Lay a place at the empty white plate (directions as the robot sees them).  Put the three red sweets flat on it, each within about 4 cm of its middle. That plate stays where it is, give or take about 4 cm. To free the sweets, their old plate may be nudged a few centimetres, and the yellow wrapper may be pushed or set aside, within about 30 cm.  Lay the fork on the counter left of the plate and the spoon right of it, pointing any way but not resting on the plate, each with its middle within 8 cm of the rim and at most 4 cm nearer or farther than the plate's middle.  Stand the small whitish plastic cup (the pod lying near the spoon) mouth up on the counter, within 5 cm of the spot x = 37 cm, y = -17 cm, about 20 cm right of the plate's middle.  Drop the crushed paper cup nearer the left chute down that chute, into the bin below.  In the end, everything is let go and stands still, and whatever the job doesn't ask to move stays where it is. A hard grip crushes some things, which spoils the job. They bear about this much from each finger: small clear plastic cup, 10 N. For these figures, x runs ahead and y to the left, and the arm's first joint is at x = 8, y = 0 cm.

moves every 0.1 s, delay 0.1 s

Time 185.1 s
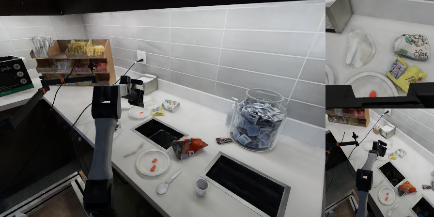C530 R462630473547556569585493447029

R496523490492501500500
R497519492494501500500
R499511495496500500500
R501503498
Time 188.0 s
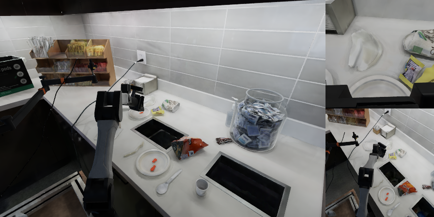C530 R460642482547549574585499447034

R500521501
R500519501
R500518500
R500516500
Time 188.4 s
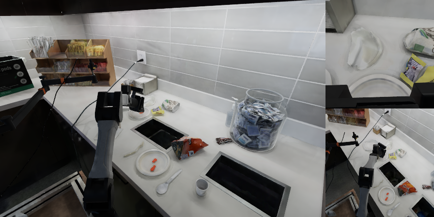C530 R460643482547549573585499447034

R500516500
R500515499
R500512498
R500507498
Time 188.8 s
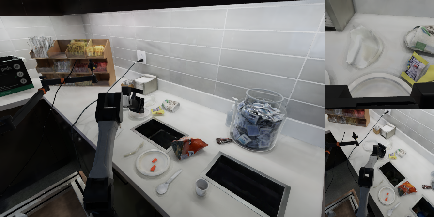C530 R460645482547549574585499447034

R500507498
R500507497
R500507497
R499506497
R499506497
R500506497
R500506497
R500506497
R500506497
R500506497
R500505497
R500505497
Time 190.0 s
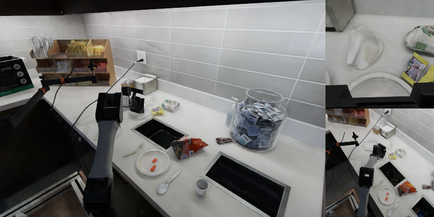C530 R460645483547548574585499447034

R500505497497500500495
R500505497497500500495
R500505497498500500495
R500505497497500500492
R499505497497500500492
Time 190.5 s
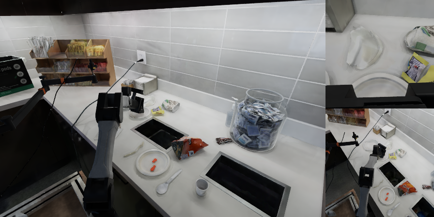C530 R460645483547548574584499446027

R499505497497500500492
R500505497497500500493
R499505497497499501492
R499505497497499500494
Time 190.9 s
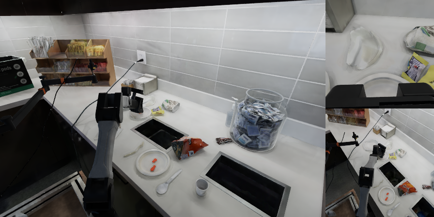C530 R460645483548548574584499446013

R499504497497499500495
R500504497497499500495
R500504497497499500506
R500504497
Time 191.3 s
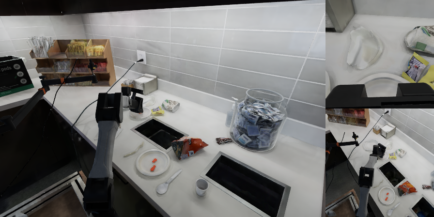C530 R460646483548548574584499446011

R500504497
R500504497
R500504498
R500504498
R500504498
R500504498
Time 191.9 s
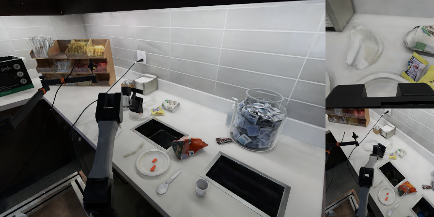C530 R460646483548548573584499446011

R500490502503500500500
R500477507507500500500
R500459508510500500500
R500440509514500500500
R499428508516499500500
R498415508518499500500
R495401502521496500500
R492387499524494501500
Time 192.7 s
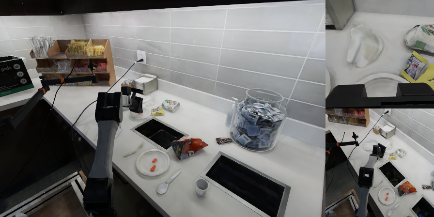C530 R459645481546550573585498447011

R488388488524491500500
R484391482525488500500
R480400472524485500500
R477408469523483500500
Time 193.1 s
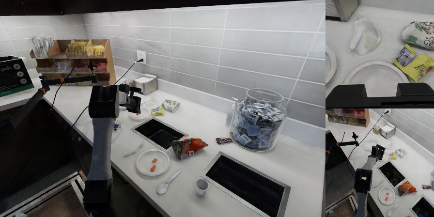C530 R457639467540556573589496455011

R475413464523482500500
R473414461524481500500
R480416456525483500500
R488419454527485500500
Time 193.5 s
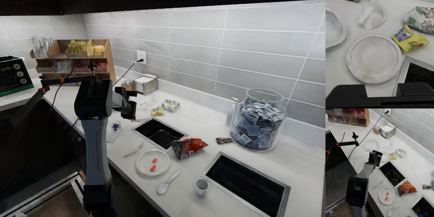C530 R453637443526563573595494470011

R505424455528491499500
R518431457529496498500
R534437461530501497500
R545441464531505495500
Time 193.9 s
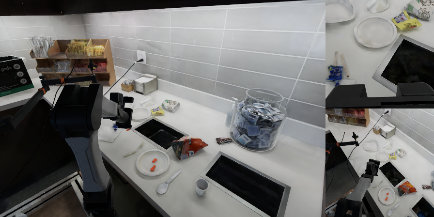C530 R454634416519564575598495479011

R550443466531507494500
R551444467531507493500
R551447468530506492500
R552451467529506490500
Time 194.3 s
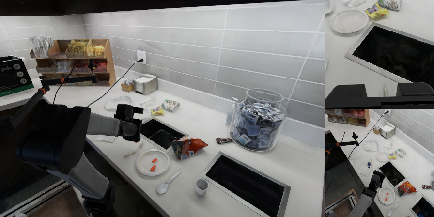C530 R471634392529559575594497467011

R546463469524506490500
R540474470519505491500
R524485481515502492500
R511493489511500493500
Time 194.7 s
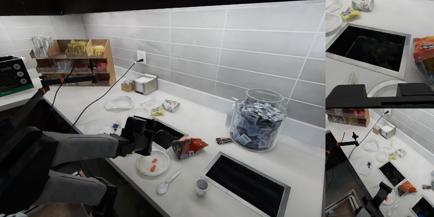C530 R483637378537556574590500456011

R500498497509498494500
R498499501509498494500
R503491505510499492500
R505488507510499492500
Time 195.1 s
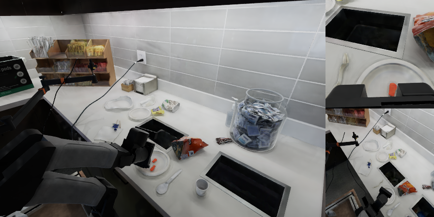C530 R480645371533561572590502456011

R505488507510499492500
R505488507509500493500
R505488506509500493514
R505487506508500494514
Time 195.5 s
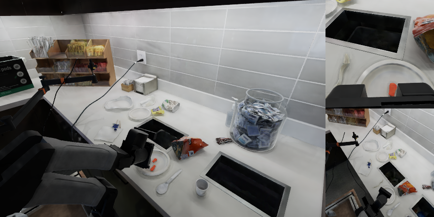C530 R480645372533560573590502457013

R506487506508501494510
R507488505507502493500
R507488505507502494500
R507489505506501495500
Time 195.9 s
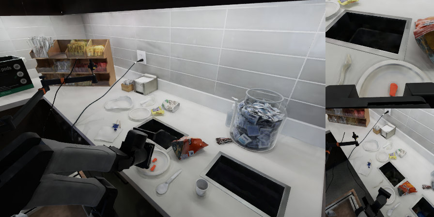C530 R480645372533557575591502458024

R507489505505501496500
R506489506504501496500
R506489505504501496500
R506490506504501497500
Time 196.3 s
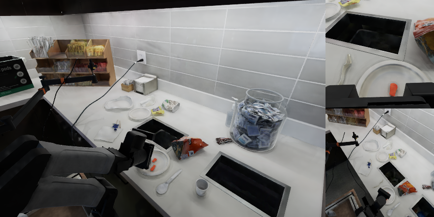C530 R480645372534556575591501458024

R506490506504501497500
R506490506504500497500
R505491506503500497500
R504492505503500498500
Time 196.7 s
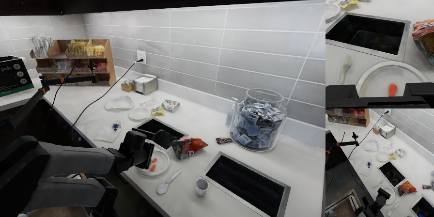C530 R480644372535555576591501458024

R503493504
R502495503
R502496502
R501496502
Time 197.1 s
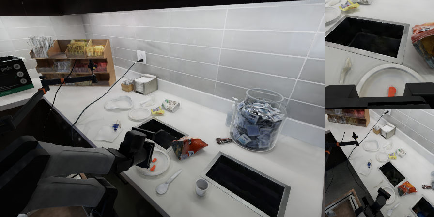C530 R481644373536553577591500458024

R501497502
R500497502
R500497502
R501497502
R501497501
R501498501
hold
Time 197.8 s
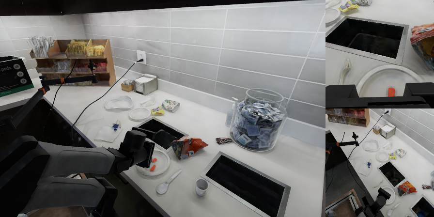C530 R481643373536553577590500457024

hold
hold
R502492503501501499500
R504485507503501497500
R506473514505501495500
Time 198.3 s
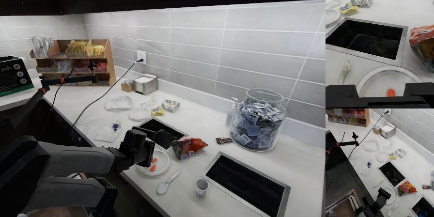C530 R482642374537551577590500457024

R507466518507501495500
R505467523507500495500
R504470526506501496500
R496482538503498498500
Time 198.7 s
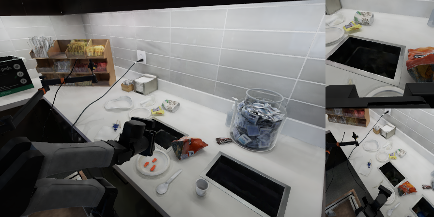C530 R485630381539542582591497458024

R490491549501496500500
R484498559499494501500
R482502563498493502500
R480500567499492501500
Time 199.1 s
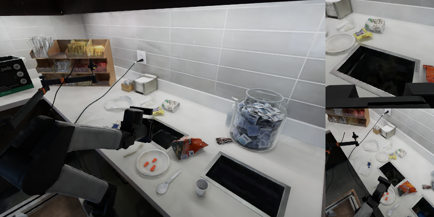C530 R480628396532543585594496466024

R481497572500492500500
R479499574499491501500
R477502574498491501500
R476505572497490502500
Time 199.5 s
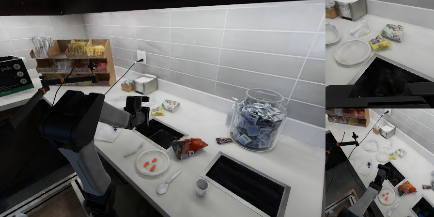C530 R474626420521543588597496478024

R474509570495490502500
R473514565493490502500
R471521560491489502500
R471526552489488502500
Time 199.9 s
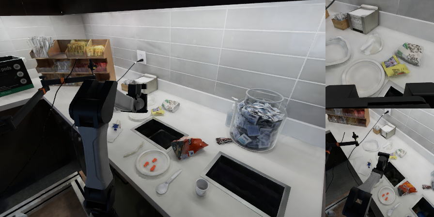C530 R469620447514539591599496487024

R471530548487488503500
R472532542486488502500
R472533539486488502500
R473537533486489502500
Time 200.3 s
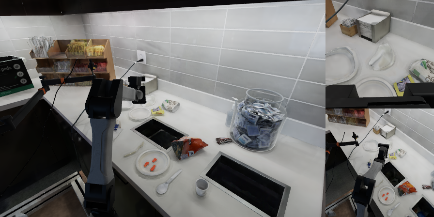C530 R464618468505539592600497496024

R474542530486489502500
R478550518485491501500
R481556509484493501500
R484561497483495501500
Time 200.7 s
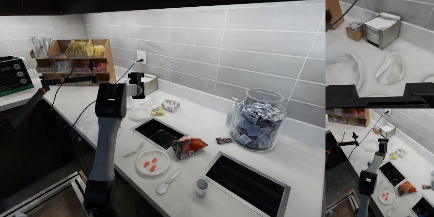C530 R461619482499540592600497503024

R486560493484495501500
R487551490486496501500
R488541491489496501500
R489533492491496501500
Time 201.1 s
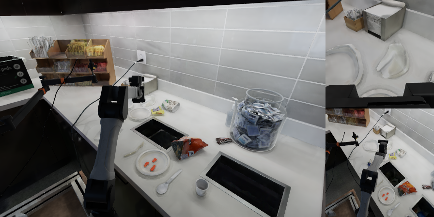C530 R460627482498546589600498504024

R489530493492496501500
R489530493492496501500
R489530493492497501500
R490529493492497501500
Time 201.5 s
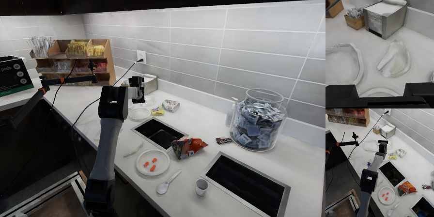C530 R459628482497547588600498505024

R492524494493498501500
R495514495495499500500
R499503498
R502495501
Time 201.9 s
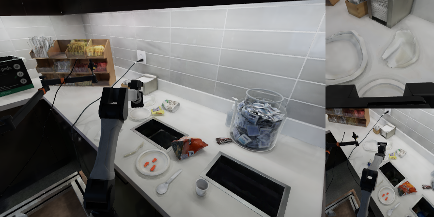C530 R456636479494554584600500507024

R502493502
R502493503
R502493502
R502494502
R502495502
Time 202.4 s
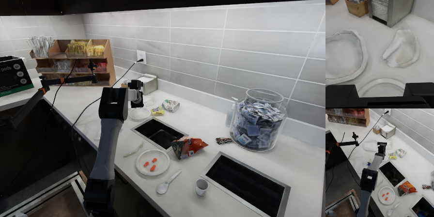C530 R456636479494554584600499508024

R502496501
R502496501
R502497501
R502497501
R501497501
R501497501
R501497501
R501497501
R501497501
R500503502
R500510503
R499518503500500500500
R499526503499500500500
R499532501497500501500
R499539499495500501500
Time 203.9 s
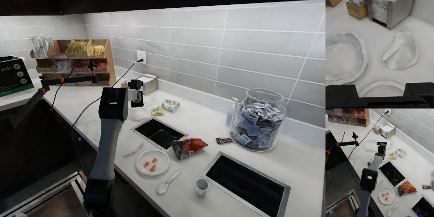C530 R456635480494553585600499508024

R499540497494500501500
R499536497495500501500
R499527498496500501500
R499521499
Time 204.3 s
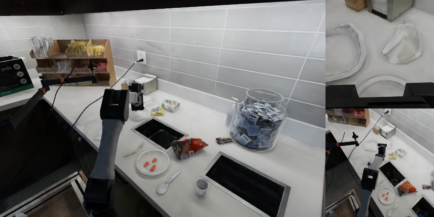C530 R456642480494556583600500508024

R496519503499499500500
R493518507
R489517511501498500500
R486515514502497500500
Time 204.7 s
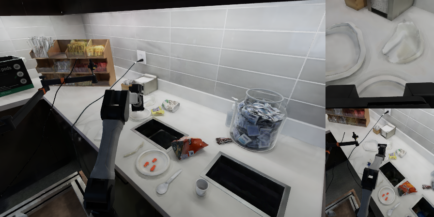C530 R456643481494556583600500508024

R484514513502497500500
R484513514502497500500
R488513510
R492514506
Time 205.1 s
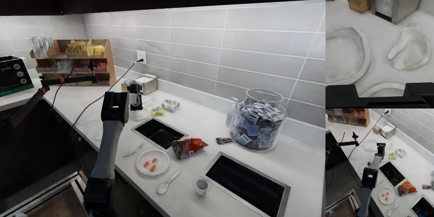C530 R453643485492553584599499510024

R496503503501499500500
R497491504504499500500
R497475505506500500500
R497459506509500500500
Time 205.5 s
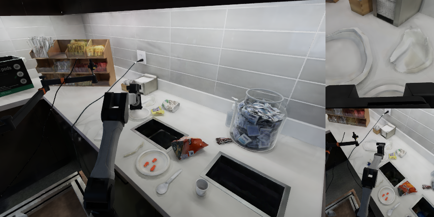C530 R452643486492552585599499510024

R497444499508500500512
R496429492507499500512
R496422484505499500523
R495425476501499500514
